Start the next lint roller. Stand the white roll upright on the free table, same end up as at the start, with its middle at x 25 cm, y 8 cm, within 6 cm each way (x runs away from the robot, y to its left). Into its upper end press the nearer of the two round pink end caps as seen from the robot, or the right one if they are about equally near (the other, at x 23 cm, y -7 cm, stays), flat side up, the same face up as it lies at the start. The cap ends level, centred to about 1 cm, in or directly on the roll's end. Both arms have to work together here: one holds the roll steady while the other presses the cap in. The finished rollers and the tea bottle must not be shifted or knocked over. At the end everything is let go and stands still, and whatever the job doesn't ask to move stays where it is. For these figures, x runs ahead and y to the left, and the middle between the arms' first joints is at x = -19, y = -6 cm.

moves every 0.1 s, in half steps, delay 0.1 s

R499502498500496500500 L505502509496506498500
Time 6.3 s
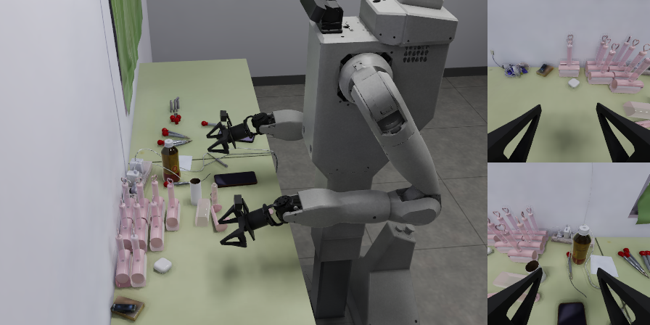C535 R467789704406533491490500600090e626783715 L483795584407537492491498600089e641781605

R496502493498492501500 L508502519492512496500
R493506488498480501500 L520508540484526490500
R489508483497472503500 L530512558477536485500
R486510483500466503500 L537514565472542482500
R482510478499462506500 L539514564469542481500
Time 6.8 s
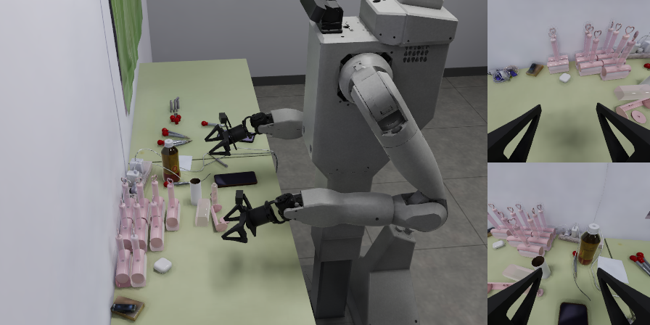C535 R467792702409533476475502597090e624783724 L486798593410544504509509599089e643780594

R481510477498458504500 L537514568469544481494
R481512480498458504500 L537514568472546482494
R479510481499460506500 L536514566469546481495
R479510478499460506500 L535510565468546483500
R481510477498458504500 L532506567469546484500
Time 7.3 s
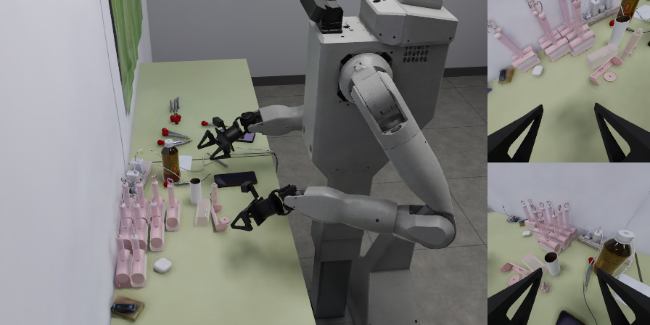C535 R464796696423530444442503581090e613782743 L497804610425563522547525585083e642775569

R481510477498458504500 L530508566469548484500
R476510481499460506500 L531510563468546483500
R478510479498460504500 L524506558469544484500
R477508478498460504500 L524504561469546484495
R476508481498460504500 L530508568468550483495e409524497
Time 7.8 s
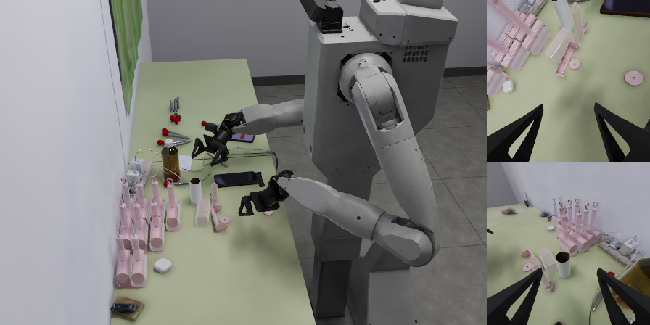C535 R462800690449527418416503554090e596781755 L506809627447579530578531555081e624773549

R475506479497460505500 L531510573466552481495e423540535
R474506480497460505500 L533512579466550481500e409542541
R475504482498464504500 L537516583467550478500e395536536
R476502483499470506500 L530512578468548480500e381528528
R480496488498480504500 L513504554474536487500e405522529
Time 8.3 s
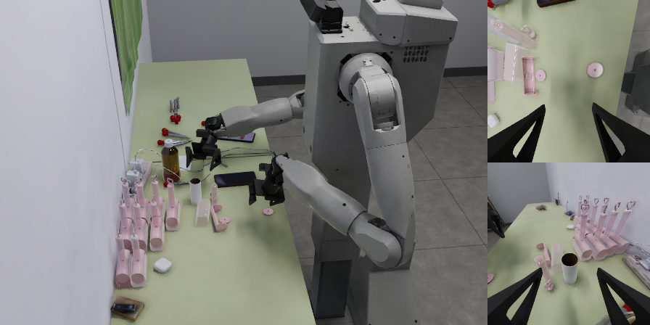C535 R459804685480524405402502521090e576780759 L517813643472593526596524516075e608778552

R486496489497486503500 L503502539481528492500e433520532
R491494492497494503500 L492496522492514499500
R495498494 L494496505
R498498494 L502502496
R499496493 L502502496
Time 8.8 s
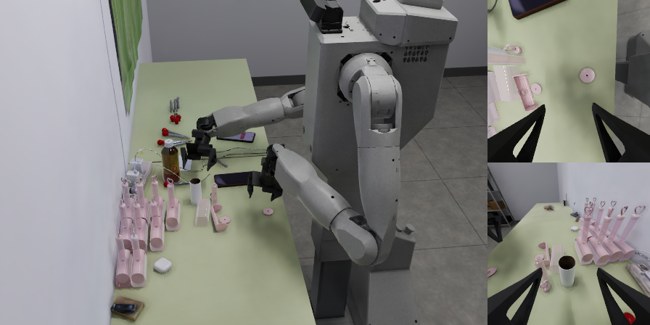C535 R457804684487523404401500513090e569779759 L517813650480596520598521500075e595782557

R499496493 L503502497
R499496493 L503502497
R501498494
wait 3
R500510490500500500492 L505504506496506498489
R500522482500500500492 L510508512493512495489
R501544463500500500488 L516516526486526489485e472516538
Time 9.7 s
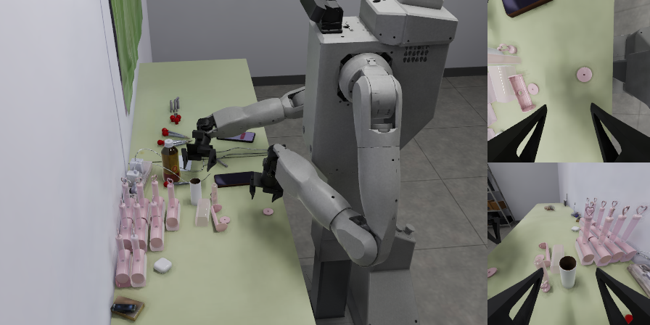C535 R457805683488523403401501513083e569779758 L520815650483597518598518496067e594782558

R498560450500500500492 L512520534479534486492e456522554
R497560448500500500491 L514528548479534486500
R495552455 L518534547481532487500
R493534475 L499544524486522493500
R493520488 L494552512492512496500
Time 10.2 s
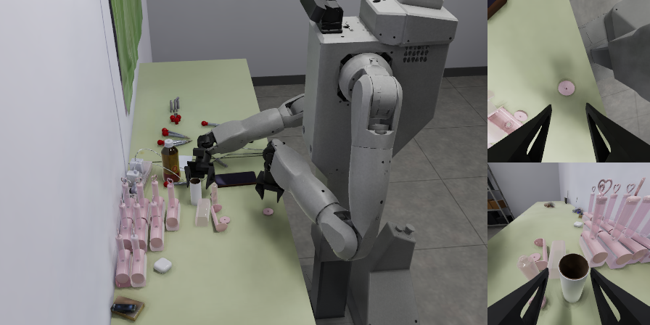C535 R458818672489522403401501512068e567783750 L526822658498600504594503467055e585785566

R495508497 L497544505496506498500e507508518
R496502498 L504530507497506497500e508506516
L505514509
L501504507
hold
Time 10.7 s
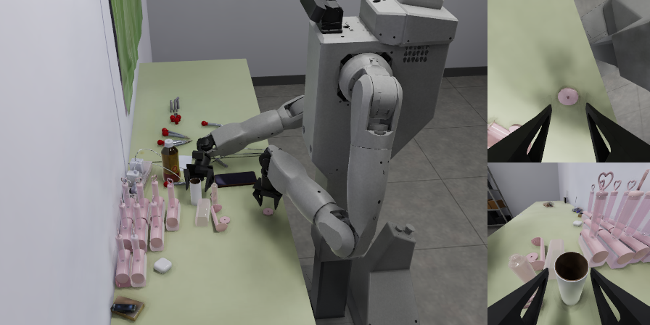C535 R457820671488522403401501512068e567783749 L525830659500600500593500463055e584786569

hold
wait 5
R500500503500500500495 L501506502
R497500505500500500495 L500512500
R498500504500500500492 L502510499
R498500504500500500492 L503510497
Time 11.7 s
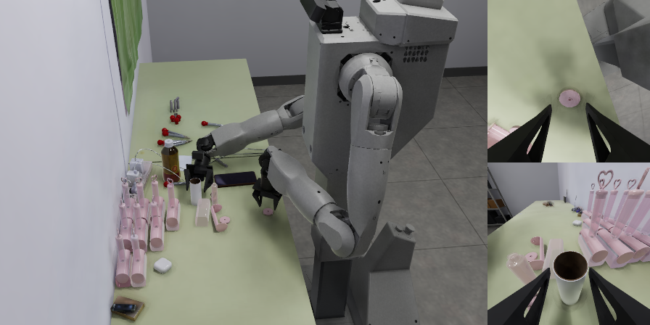C535 R457820671488523403401501513062e566783748 L524831659499600500593501462055e585786570

R500498503500500500492 L502512499
R500498503500500500492 L500512500
R500498503500500500492 L502514499
R501500502500500500492 L500512500
R501500502500500500492 L502508499
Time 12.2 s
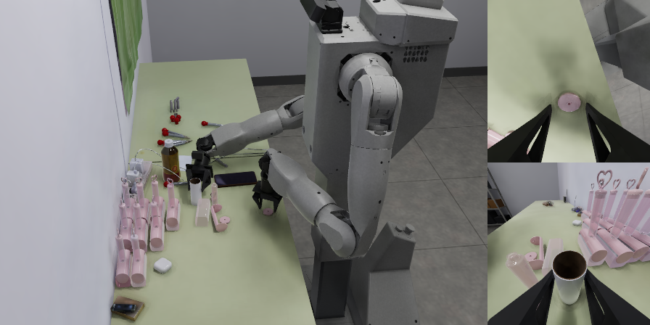C535 R457820672488523403401501513045e566783748 L524834659499600500593501462055e585786570

R501500502500500500492 L502508499
R500500500500500500492 L500512500
R500500500500500500495 L499514498
R500500500500500500495 L502514499
R500500500500500500506 L502514499
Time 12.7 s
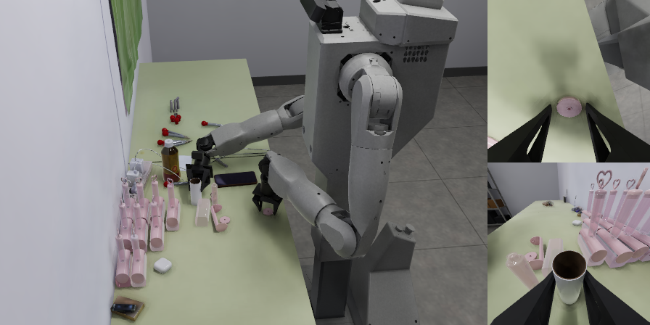C535 R457820672488523403401501513041e566783748 L524837659499600500593501462055e586787570

L500516500
L500500500
hold
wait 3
L502500499502500499495
L500498500502500499495
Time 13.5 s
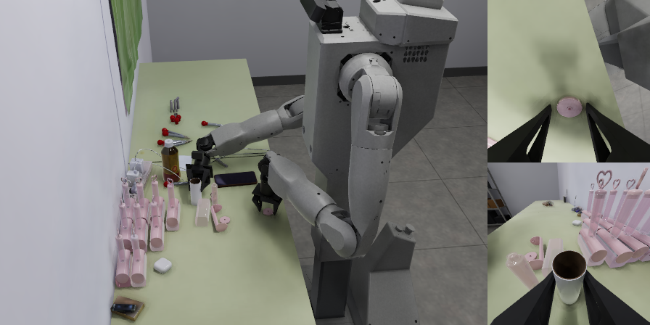C535 R457820672488523403401501513041e566783748 L524837659500600500593500462055e586787570

L500498500500500500492
L500498500500500500492
L500498500500500500492
L497498500500500500492
L497498500500500500492
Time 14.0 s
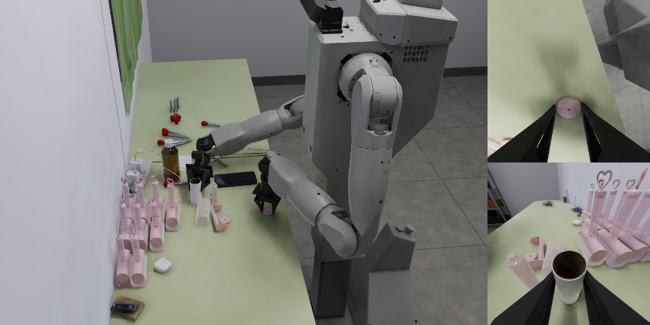C535 R457820672488523403401501513041e566783748 L524837659500600501592500462040e586787570

L499498498500500500492
L499498498500500500492
L500498500500500500495
L500500500500500500495
R500490500 L500500500500500500506
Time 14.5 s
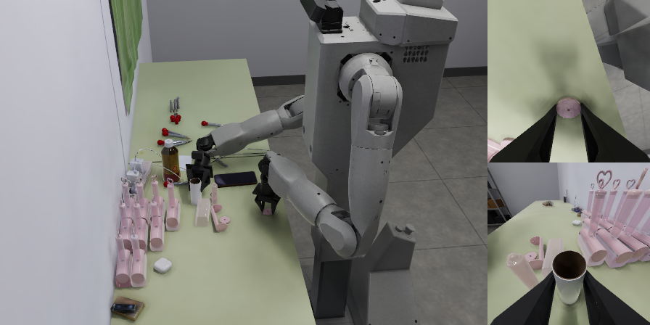C535 R457820672488523403401501513041e566783749 L524837659500600501592500462037e586787570

R500478500
R500446500
R500420503
R501398502 L500494500
R501390502 L499488498
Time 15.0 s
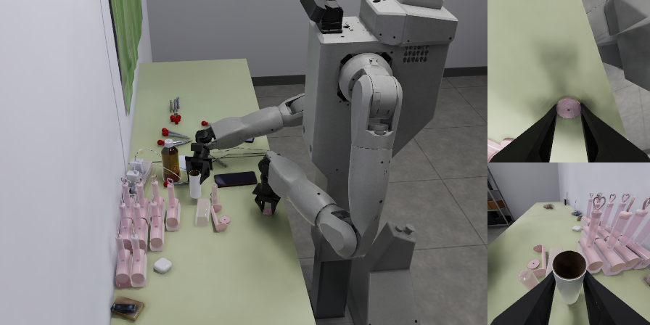C535 R456808671488523403401500512041e567782751 L524837659500600501592500462037e586786570

R512408477500502500500 L499476486e487492477
R521430457500504500500 L500468472e487486465
R539468422500506500500 L495460440
R551492399499508498500 L494458420
R560504384499508498500 L496458397
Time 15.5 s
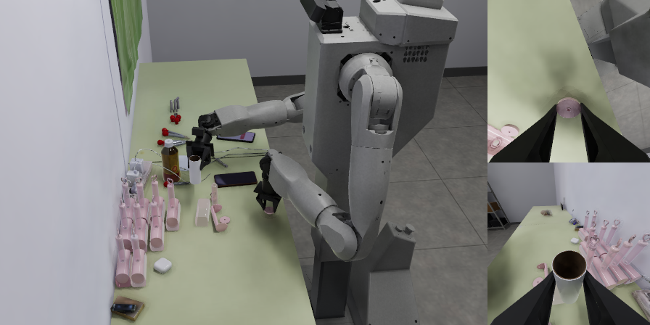C535 R459790662483524404402499518041e570782752 L525830653501600501592500462037e586784563

R559502385497508500500 L501462388
R551496389497508500500 L503464384
R550494390497508500500 L509468384e513430389
R550498390497510500500 L508468390e507422391
R550500390497510500500 L502464385e508414393
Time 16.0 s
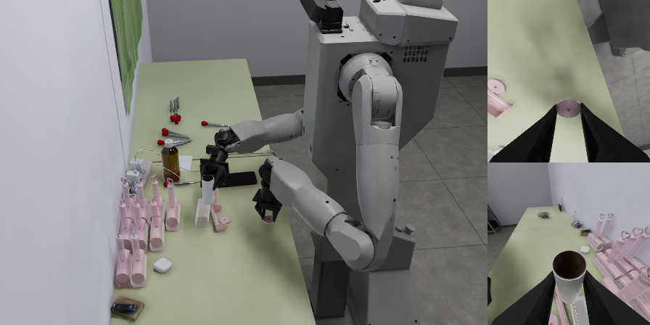C535 R472792635475523406403499525041e580788738 L525821628501600502593500462037e590772541

R549520396499506498500 L486460388e507416404
R546534401 L481460394497498503500e506418415
R539556412 L482466411497496500500
R535570417 L479470427
R531576428 L479474440498496501500
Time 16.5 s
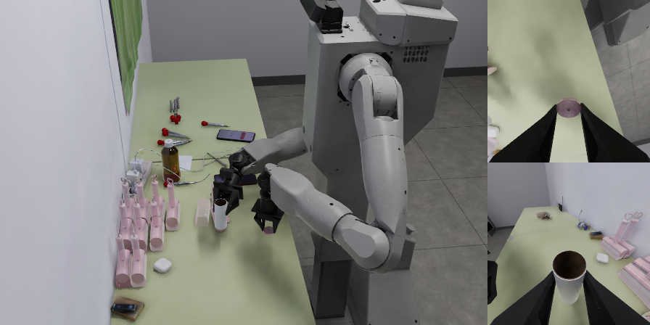C535 R483800610472523407404499529041e587791724 L522813605501600501593499464037e591755522

R529576435 L482476443e496444457
R517568460 L480476441500496500500e493440457
R508560481 L478472435
R501542494 L470470434497496503500
R499530498 L477474437497496500500
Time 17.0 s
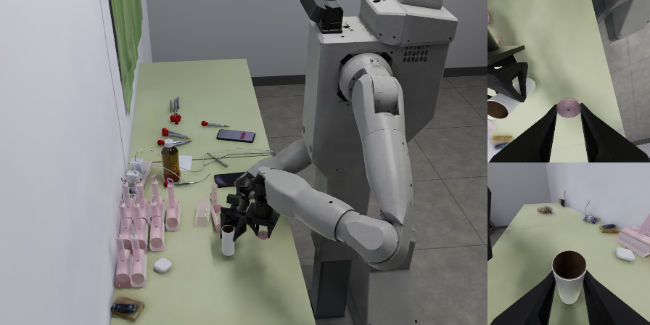C535 R488817600472523407404500529041e589792716 L517806592501600502594500467037e591743513

R499516498 L477480446498494501500
R499508496 L476482455
R499504496500502500514 L468488477e481484492
R499504498500502500509 L466494497e470504504
R500510500500502500505 L452494521
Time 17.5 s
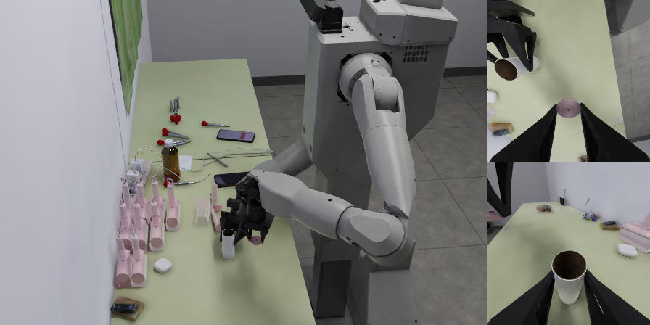C535 R488820600472523407404500529048e589792716 L511802582501600500595499470037e590737509

R502520499 L447496536
R500526497 L446502544
R499526498 L451504548e440534531
R499514498500500500495 L449502545e436524526
R500504497500500500495 L443496541
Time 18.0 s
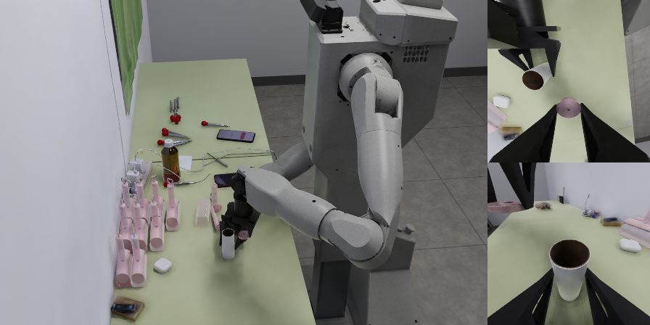C535 R488825600471523407405501530049e589792715 L502803591501600501595499469037e579745516

R500498497500500500492 L439494539
R500496497500500500492 L446498544
R500498497500500500492 L462510539e445506521
R499498498500500500492 L468514531e452496514
R499498498500500500495 L473510512
